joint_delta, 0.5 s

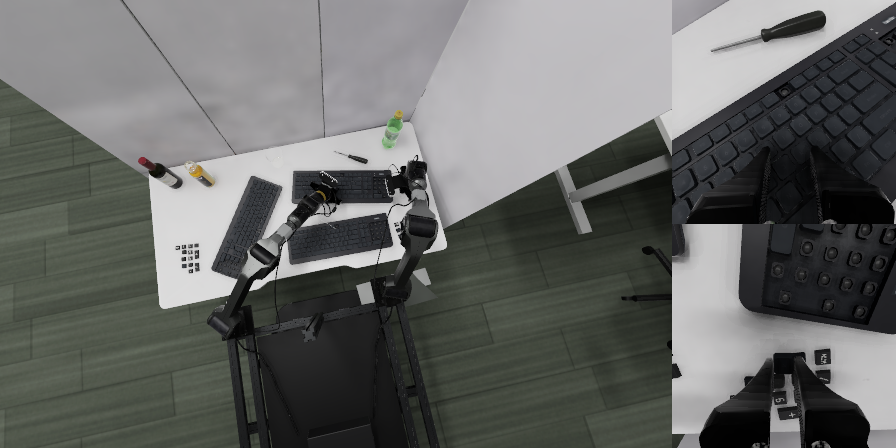R joints -19 122 -87 -3 59 -107, 385 -450 48, -2 0 -100, 100 0 -2, 15. L joints -48 149 -124 4 25 -1, 457 -166 25, 46 -48 -75, -72 -70 0, 31. Camera 49 -102 1230, 20 -4 -98, -19 -98 0

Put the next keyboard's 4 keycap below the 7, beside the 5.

R468513504496490432496 L501507496496513504501
